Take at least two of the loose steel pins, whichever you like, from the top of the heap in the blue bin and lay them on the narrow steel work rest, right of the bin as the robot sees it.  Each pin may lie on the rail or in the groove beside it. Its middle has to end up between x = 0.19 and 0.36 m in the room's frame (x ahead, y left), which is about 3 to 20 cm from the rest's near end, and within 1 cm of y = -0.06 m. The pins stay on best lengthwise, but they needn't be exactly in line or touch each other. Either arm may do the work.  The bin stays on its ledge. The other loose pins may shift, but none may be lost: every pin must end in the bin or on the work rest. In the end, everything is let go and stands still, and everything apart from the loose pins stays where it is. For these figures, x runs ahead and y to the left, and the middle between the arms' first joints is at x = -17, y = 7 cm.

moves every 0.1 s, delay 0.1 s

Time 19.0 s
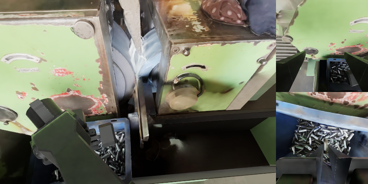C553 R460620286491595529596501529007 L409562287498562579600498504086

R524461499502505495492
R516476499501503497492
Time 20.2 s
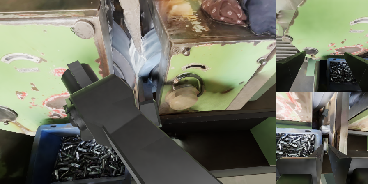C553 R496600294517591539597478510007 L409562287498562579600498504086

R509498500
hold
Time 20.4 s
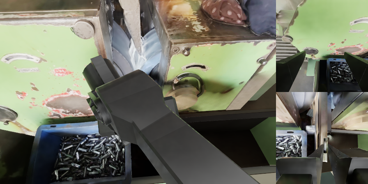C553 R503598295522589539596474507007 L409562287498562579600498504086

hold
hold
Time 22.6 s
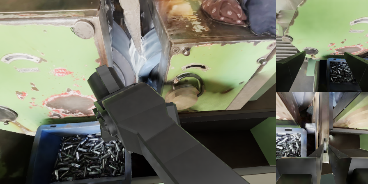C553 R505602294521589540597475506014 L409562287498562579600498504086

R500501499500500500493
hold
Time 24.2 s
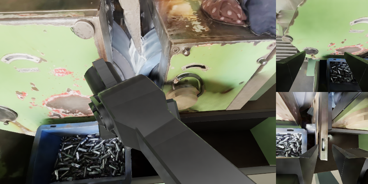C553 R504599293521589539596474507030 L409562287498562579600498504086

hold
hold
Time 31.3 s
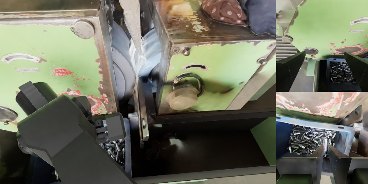C553 R468606287498594535597494523007 L409562287498562579600498504086

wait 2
R510498508501502498492
R534493523503505494493
R564487539505509490492
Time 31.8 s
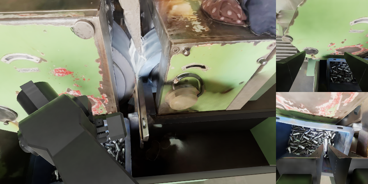C553 R471606289500593536597492521007 L409562287498562579600498504086

R582484543505511487493
R581484535503510487493
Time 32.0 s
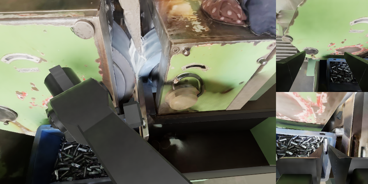C553 R485603297510592539598484514007 L409562287498562579600498504086

R556488520502507491492
R523494508501503497492
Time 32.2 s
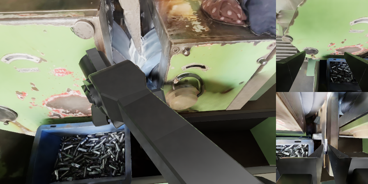C553 R500600303520590539597475508007 L409562287498562579600498504086

R503498501
hold
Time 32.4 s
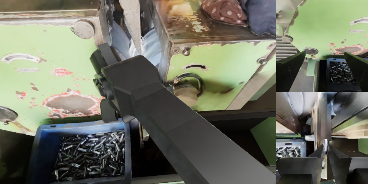C553 R503599304522589539596474506007 L409562287498562579600498504086

hold
hold
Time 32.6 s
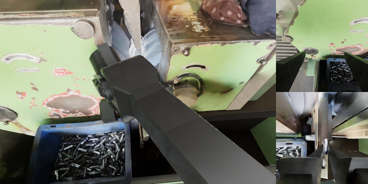C553 R503599304521589539596474507007 L409562287498562579600498504086

hold
R501502500
R501506500
R501507500
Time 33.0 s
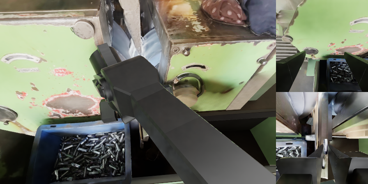C553 R503600304521589540596474506007 L409562287498562579600498504086

R502506500
R502506499
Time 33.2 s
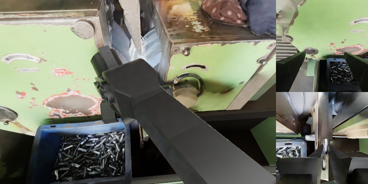C553 R503601304521589540596474506007 L409562287498562579600498504086

R502507499
R501504500
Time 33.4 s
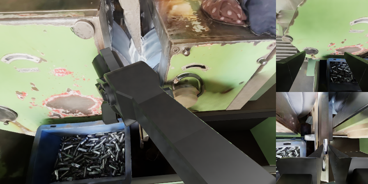C553 R504602304521589540596474506007 L409562287498562579600498504086

R500502500
R500502500499500499514
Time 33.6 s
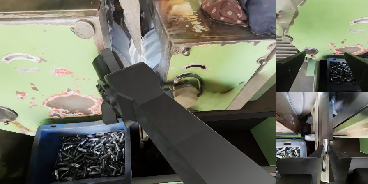C553 R504602304521589540597475506007 L409562287498562579600498504086

R501501500499500499506
R500501500500500500505
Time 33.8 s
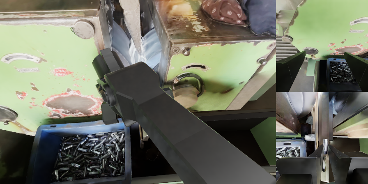C553 R504602304521589540596474506014 L409562287498562579600498504086

R500501500500500500493
hold
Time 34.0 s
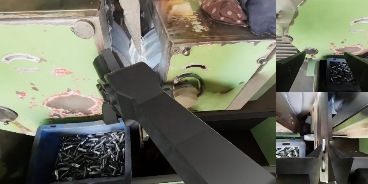C553 R504602304522589540596474506012 L409562287498562579600498504086

hold
hold
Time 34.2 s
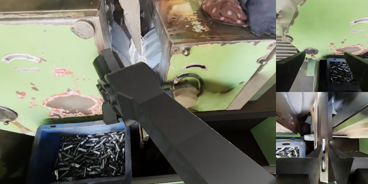C553 R504602304522589540596474506013 L409562287498562579600498504086

R500500500500500500506
R501501500500500500506
hold
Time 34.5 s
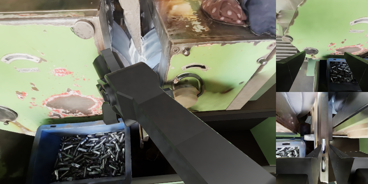C553 R504602304522589539596474506016 L409562287498562579600498504086

hold
hold
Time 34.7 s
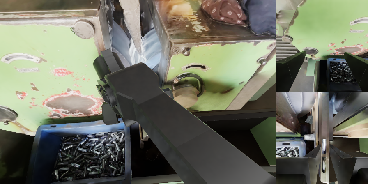C553 R504603304521589539596474506018 L409562287498562579600498504086

hold
R499495499
R498491500
R498488500500500500510
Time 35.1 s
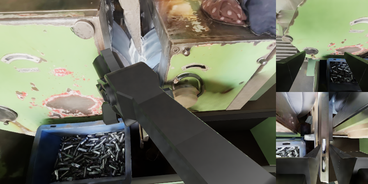C553 R504602304522589539596474506018 L409562287498562579600498504086

R497488499500500500510
R499493500500500500506
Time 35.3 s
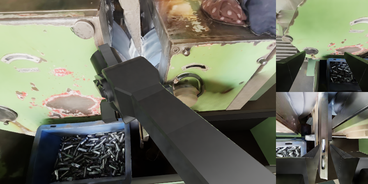C553 R503599304521589540596474507025 L409562287498562579600498504086

hold
hold
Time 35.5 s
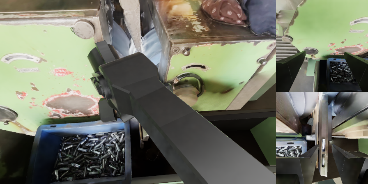C553 R503598304521589540596474507029 L409562287498562579600498504086

hold
hold
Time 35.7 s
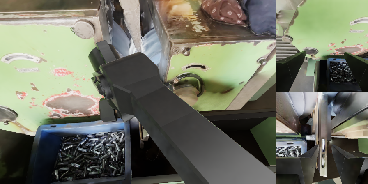C553 R503598304521589539596474507029 L409562287498562579600498504086

hold
R500492494500500505500
R501473480500500515500
R502458468500499523500
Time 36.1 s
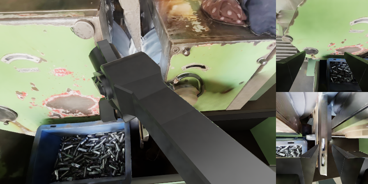C553 R503596303517590539597478507028 L409562287498562579600498504086

R501463471500499520500
R500482485500499509500
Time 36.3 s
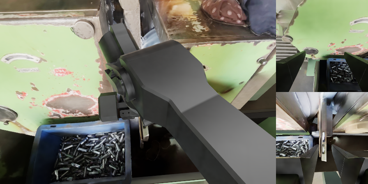C553 R503587296502592540600495507028 L409562287498562579600498504086

R500497496
hold
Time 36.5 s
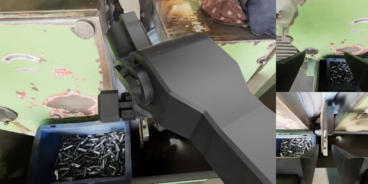C553 R503584294498592540600500507028 L409562287498562579600498504086

hold
hold
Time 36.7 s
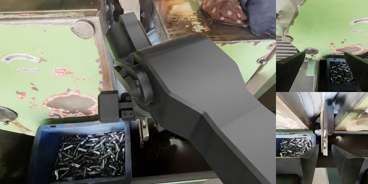C553 R503584294498592540600500507028 L409562287498562579600498504086

hold
hold
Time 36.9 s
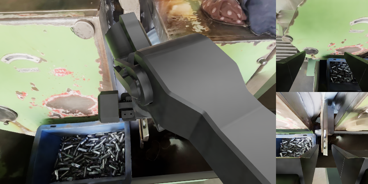C553 R503584294498592540600499507028 L409562287498562579600498504086

hold
hold
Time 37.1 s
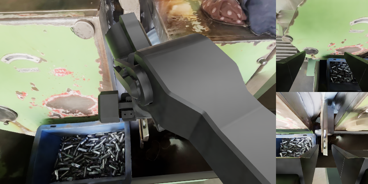C553 R503584294498592540600499507028 L409562287498562579600498504086

hold
hold
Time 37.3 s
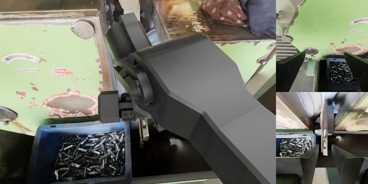C553 R503584294498592539600499507028 L409562287498562579600498504086

hold
hold
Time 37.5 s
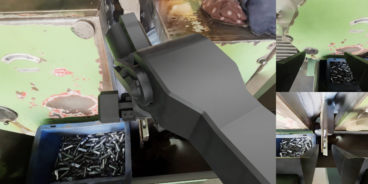C553 R503584294498592539600499507028 L409562287498562579600498504086

hold
hold
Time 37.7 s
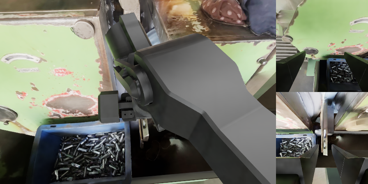C553 R503584294498592539600499507028 L409562287498562579600498504086

done
